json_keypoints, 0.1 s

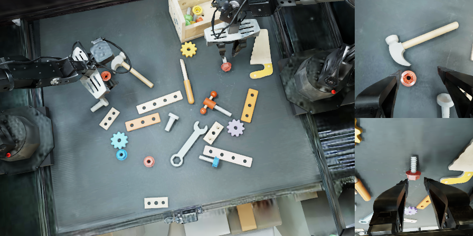R 131 -215 68, -19 0 -98, 0 -100 1, 24. L 142 159 59, 22 -47 -86, -92 -38 -3, 59. Camera -191 1 862, 19 -3 -98, -20 -98 -1
{"right": {"points": [153.5, -214.8, 185.4, 131.0, -193.2, 67.4, 131.0, -237.6, 67.7]}, "left": {"points": [116.2, 215.0, 162.0, 105.6, 143.9, 58.1, 178.6, 174.0, 60.1]}}

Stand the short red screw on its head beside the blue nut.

{"right": {"points": [156.5, -212.6, 183.2, 132.7, -190.4, 65.6, 131.6, -234.8, 65.8]}}
